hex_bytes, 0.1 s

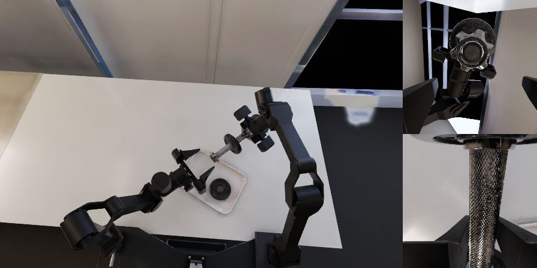R 194 764 363, -23 96 15, 59 26 -76, 20. L 23 734 240, 81 0 59, -59 11 80, 86. Camera 914, 1 90 43, 100 -1 0

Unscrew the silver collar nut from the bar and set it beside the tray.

800800800800800800FEF80580080080080080003B
